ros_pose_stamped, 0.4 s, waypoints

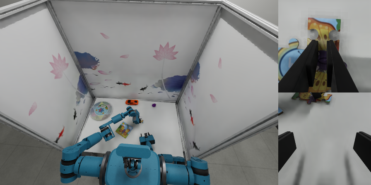R 374 -73 59, 76 19 -63, 25 -97 1, 72. L 547 -5 21, 3 -39 -92, -100 -5 -1, 10. Camera -83 -29 1294, 65 4 -76, 8 -100 1
right_pose: {position: {x: 0.3737, y: -0.0729, z: 0.0594}, orientation: {x: -0.895, y: -0.114, z: -0.429, w: 0.051}}
right_gripper: {position: 0.0720}
left_pose: {position: {x: 0.5471, y: -0.0052, z: 0.0209}, orientation: {x: 0.711, y: -0.675, z: 0.148, w: 0.132}}
left_gripper: {position: 0.0104}

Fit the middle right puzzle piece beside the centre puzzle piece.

right_pose: {position: {x: 0.3737, y: -0.0731, z: 0.0593}, orientation: {x: -0.895, y: -0.113, z: -0.429, w: 0.051}}
left_pose: {position: {x: 0.5467, y: -0.0060, z: 0.0198}, orientation: {x: 0.710, y: -0.675, z: 0.148, w: 0.133}}
left_gripper: {position: 0.0078}
